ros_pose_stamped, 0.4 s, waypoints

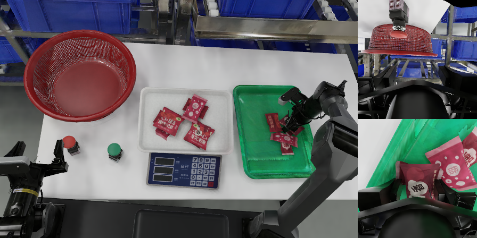R 376 -456 21, 0 0 -100, -66 75 0, 51. L 174 320 149, 95 12 -30, -14 99 -5, 86. Camera -26 4 857, 41 -6 -91, 7 -99 10
right_pose: {position: {x: 0.3762, y: -0.4560, z: 0.0208}, orientation: {x: -0.353, y: 0.936, z: 0.000, w: 0.001}}
right_gripper: {position: 0.0508}
left_pose: {position: {x: 0.1737, y: 0.3199, z: 0.1488}, orientation: {x: -0.069, y: 0.803, z: 0.021, w: 0.592}}
left_gripper: {position: 0.0858}

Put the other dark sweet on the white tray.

right_pose: {position: {x: 0.3772, y: -0.4569, z: 0.0276}, orientation: {x: -0.356, y: 0.934, z: -0.001, w: 0.002}}
right_gripper: {position: 0.0359}
